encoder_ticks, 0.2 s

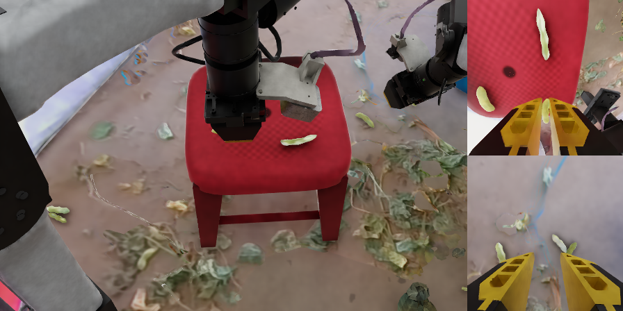R joints 5 158 129 -38 -13 -31, 594 -150 41, 36 25 -90, 62 -78 3, 37. L joints -25 98 88 -80 1 51, 279 105 264, 0 -2 -100, -97 -25 1, 10. Camera -24 7 687, 51 19 -84, 25 -97 -6
2105,3846,3519,1611,1904,1694,37,1764,3164,3051,1139,2060,2624,10

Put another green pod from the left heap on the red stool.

2126,3836,3547,1521,1922,1661,40,1765,3199,3055,1138,2077,2604,6
